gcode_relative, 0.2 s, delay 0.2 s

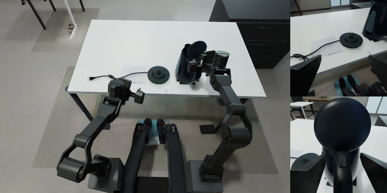R 541 -235 233, 90 21 -38, 22 -97 0, 60. L 393 127 178, 83 -32 -45, -36 -93 0, 86. Camera -119 40 900, 53 2 -85, 2 -100 -1

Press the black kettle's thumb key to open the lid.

T1 G91 G1 X-40.2 Y-10.6 Z15.4 A-0.1 B3.1 C-2.0 S59.6
T2 G91 G1 X0.0 Y0.0 Z0.0 A0.0 B0.0 C0.0 S86.0
